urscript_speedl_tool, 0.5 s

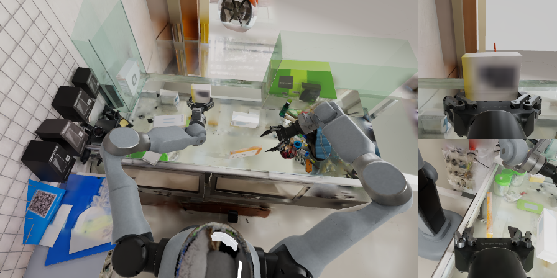R 271 911 426, -69 72 -10, -20 -6 98, 75. L -25 959 742, 8 26 96, 100 -2 -8, 100. Camera 1038, 1 90 44, 100 -1 0

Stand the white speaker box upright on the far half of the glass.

speedl(in_tool([0.001, -0.002, 0.006, -0.01, 0.00, 0.01]), a=5) # right
rq_move(117) # right
speedl(in_tool([-0.002, 0.000, -0.001, 0.00, 0.01, 0.00]), a=5) # left
rq_move(0) # left
